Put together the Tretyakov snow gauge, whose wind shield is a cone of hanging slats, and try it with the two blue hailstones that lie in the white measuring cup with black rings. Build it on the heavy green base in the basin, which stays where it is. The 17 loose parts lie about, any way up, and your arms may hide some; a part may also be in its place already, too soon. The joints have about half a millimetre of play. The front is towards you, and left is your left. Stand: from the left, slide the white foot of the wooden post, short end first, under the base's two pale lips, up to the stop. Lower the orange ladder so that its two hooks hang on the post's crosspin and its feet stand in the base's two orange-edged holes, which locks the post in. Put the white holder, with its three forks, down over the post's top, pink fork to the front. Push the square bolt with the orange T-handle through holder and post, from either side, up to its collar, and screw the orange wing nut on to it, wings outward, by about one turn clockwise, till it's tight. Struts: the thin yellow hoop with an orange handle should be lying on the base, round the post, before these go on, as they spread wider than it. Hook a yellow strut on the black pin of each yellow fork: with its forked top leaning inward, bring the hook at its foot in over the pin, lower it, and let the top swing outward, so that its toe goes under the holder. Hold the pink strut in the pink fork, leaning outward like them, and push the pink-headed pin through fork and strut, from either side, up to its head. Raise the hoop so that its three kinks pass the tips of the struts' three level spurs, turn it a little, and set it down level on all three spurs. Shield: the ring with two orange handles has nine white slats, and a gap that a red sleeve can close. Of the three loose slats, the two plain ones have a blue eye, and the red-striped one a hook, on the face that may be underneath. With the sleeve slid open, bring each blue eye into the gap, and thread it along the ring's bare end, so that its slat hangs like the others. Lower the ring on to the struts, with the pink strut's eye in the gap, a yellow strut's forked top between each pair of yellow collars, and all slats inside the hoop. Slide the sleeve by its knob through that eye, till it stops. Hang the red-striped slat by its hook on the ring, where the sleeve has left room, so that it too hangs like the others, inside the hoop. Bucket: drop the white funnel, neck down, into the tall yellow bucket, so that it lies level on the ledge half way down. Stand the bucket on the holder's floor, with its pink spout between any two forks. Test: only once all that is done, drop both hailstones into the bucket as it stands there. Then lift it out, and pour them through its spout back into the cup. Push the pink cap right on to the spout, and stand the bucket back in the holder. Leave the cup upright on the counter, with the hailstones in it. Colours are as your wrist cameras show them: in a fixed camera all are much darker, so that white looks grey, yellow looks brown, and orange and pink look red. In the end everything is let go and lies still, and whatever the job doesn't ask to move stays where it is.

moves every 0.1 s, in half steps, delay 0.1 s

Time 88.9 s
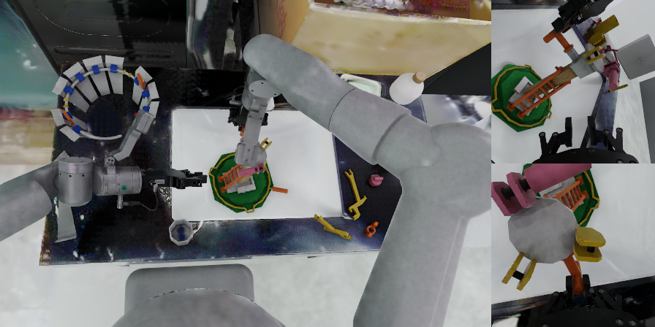C570 R532705341499600500400499508013e582607287 L507705308592534517538420453020e392650248

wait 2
R500500496501498496490
R499500490501496494490
R501500488498498502490
R503500490496500513490
R505500491499500508490
R503500492502500498490
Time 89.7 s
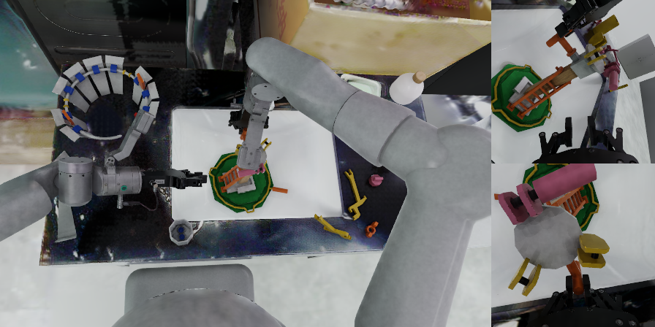C570 R532705339497600499400497507013e583607287 L507705308592534517538420453020e392650248

R499500492
hold
hold
hold
R500500496501500496490
R501500492503498492490
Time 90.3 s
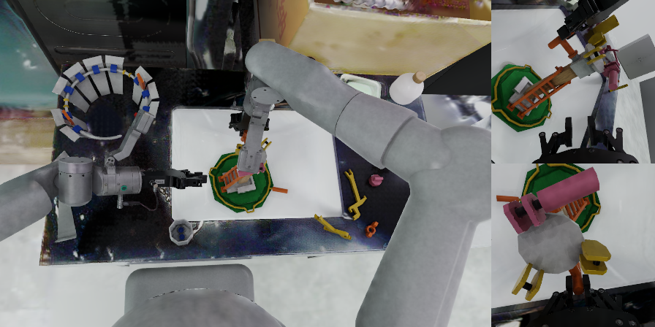C570 R532705338499600500400499507013e584606286 L507705308592534517538420453020e392650248

R501500490498498502490
R503500492496498513490
R505500493499502506490
R503500492501502496490
R499500494
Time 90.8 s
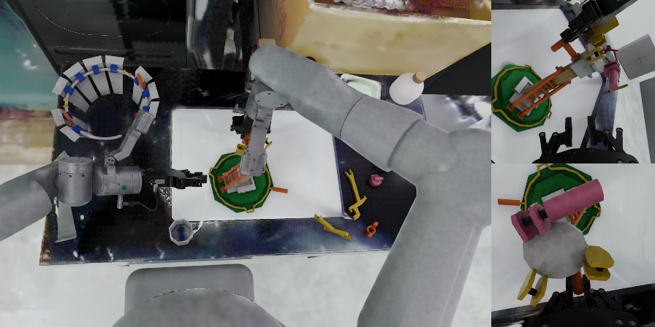C570 R533705336498600499400498507013e586606285 L507705308592534517538420453020e392650248

hold
hold
hold
R500500500500500500514
R500500500500500500510
R500500500500500500507
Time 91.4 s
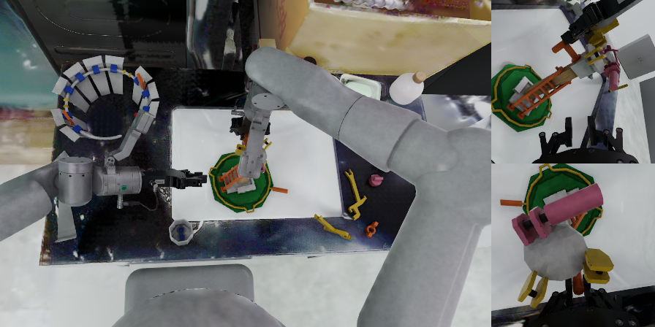C570 R533705335499600500400499507018e586605285 L507705308592534517538420453020e392650248

hold
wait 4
R500484500
R500466500
R505442507500498502500
R508426515502496502500
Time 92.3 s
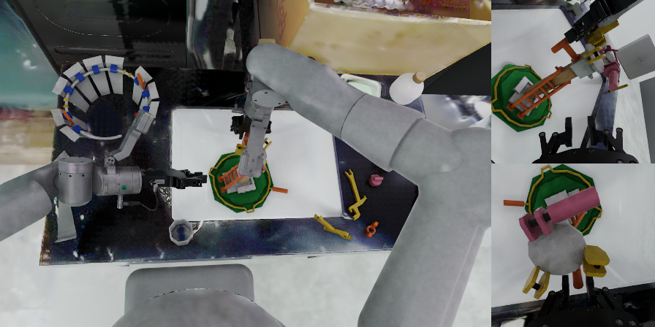C570 R533701335500600499400500506022e587603284 L507705308592534517538420453020e392650248

R548440526506482503538
R587462532511468505538
R612484510509466507527
R615490488509462507508
R615498466509462507500
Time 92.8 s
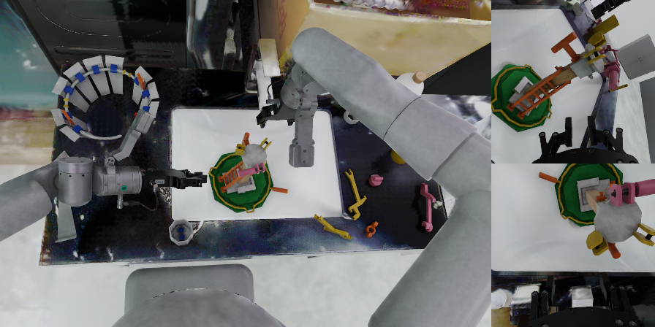C570 R551690339497600505402499480059e600602276 L507705308592534517538420453020e392650248

R611506452507466509500
R607516438505468509500
R605512433507468507500
R605508422509464507500e576518378
R608510410509464507500e579554359
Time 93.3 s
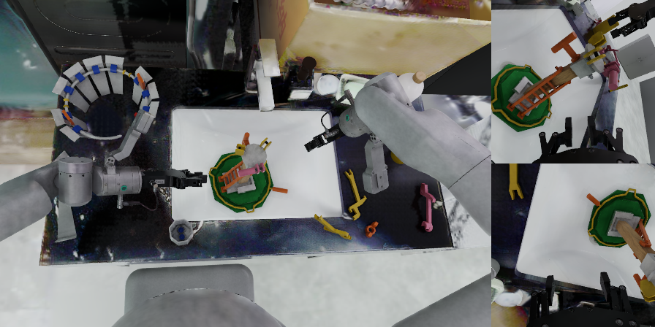C570 R577693328491599511413497451059e621607256 L507705308592534517538420453020e392650248

R610518396507462507500e575590340
R612524383507460509500e563634323
R606528366507460511500e545618311
R593526386505470505500e529586345
R627540357498474496500e512522335
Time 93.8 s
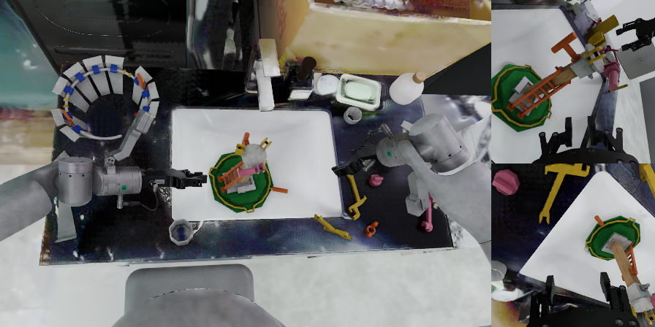C570 R590693317480596518428497431059e632619232 L507705308592534517538420453020e392650248

R644546341497474492500e497468331
R650546328499470490500e483430331
R634542330497474488500e472410352
R602538348493482491500e467410393
R544544416493494495500
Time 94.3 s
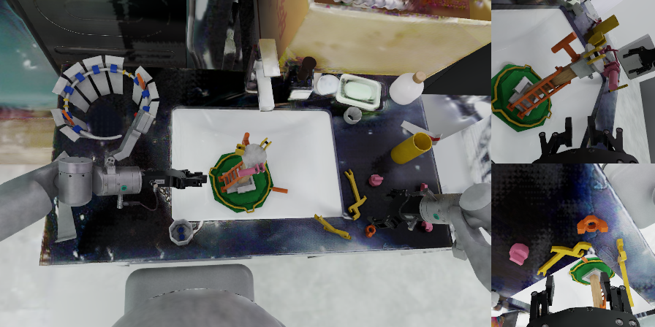C570 R612701289477596517445501417059e631616204 L507705308592534517538420453020e392650248

R508548471
R495530491
R495510495e499484512
Re499482508
R503504492
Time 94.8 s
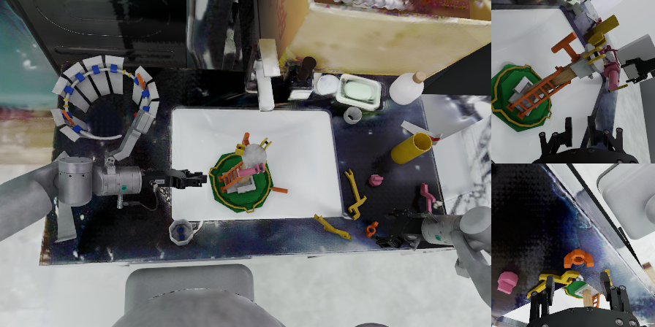C570 R615708283478596515446501416059e629610200 L507705308592534517538420453020e392650248

R503502496
hold
hold
R498516500
R496528502
R492528499
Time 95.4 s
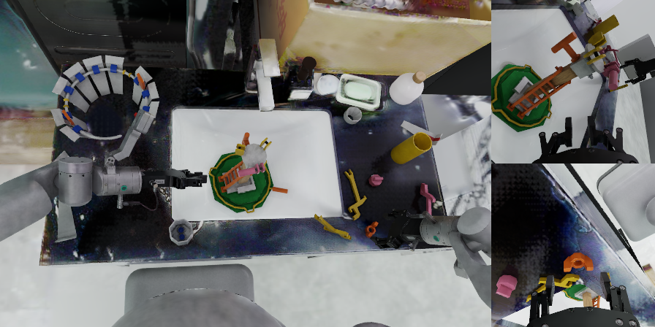C570 R615710283478596515446501416059e630609201 L507705308592534517538420453020e392650248

R494522501e503484524
R496520500e501480526
R499522492
R497518494
R498516498
